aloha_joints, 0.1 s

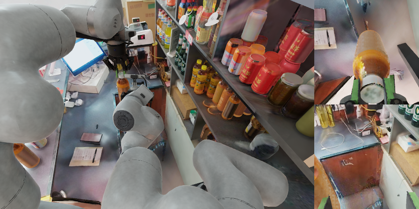R joints -44 -59 89 -158 23 180 53, 488 -72 561, 84 -28 -47, -30 -95 3, 88. L joints -21 9 -6 -97 1 105 -11, 545 1 645, 0 1 -100, -26 -97 -1, 30. Camera -129 6 1144, 65 -18 -74, -26 -97 0
[-0.362, 0.158, -0.106, -1.700, 0.024, 1.839, -0.200, 0.34, -0.768, -1.028, 1.562, -2.752, 0.400, 3.142, 0.917, 1.00]

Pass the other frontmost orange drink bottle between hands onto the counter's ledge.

[-0.301, -0.102, -0.055, -2.060, -0.007, 1.940, -0.124, 0.11, -0.766, -1.016, 1.552, -2.791, 0.412, 3.186, 0.930, 1.00]
